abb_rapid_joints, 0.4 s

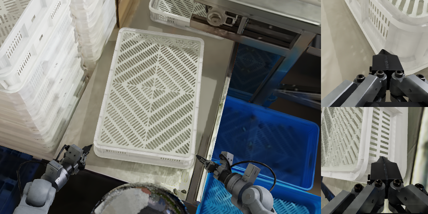R joints -84 51 20 89 76 -19 -16, 405 -234 74, 68 52 -51, -4 -67 -74, 0. L joints 74 -64 -18 -84 -10 0 24, 466 179 48, 73 -50 -47, -57 -82 -1, 0. Camera 1 4 1324, 44 -7 -89, -4 -100 6
T_ROB_R: MoveAbsJ [-83.5,50.9,20.1,89.1,76.3,-19.4,-16.4], vmax, fine, tool0;
T_ROB_R: g_MoveTo 0.0;
T_ROB_L: MoveAbsJ [73.9,-64.2,-18.5,-83.8,-10.2,-0.5,23.8], vmax, fine, tool0;
T_ROB_L: g_MoveTo 0.0;

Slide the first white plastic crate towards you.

T_ROB_R: MoveAbsJ [-89.6,51.1,20.2,93.6,75.5,-16.1,-16.4], vmax, fine, tool0;
T_ROB_L: MoveAbsJ [78.5,-62.9,-19.7,-86.7,-10.8,-2.3,24.0], vmax, fine, tool0;
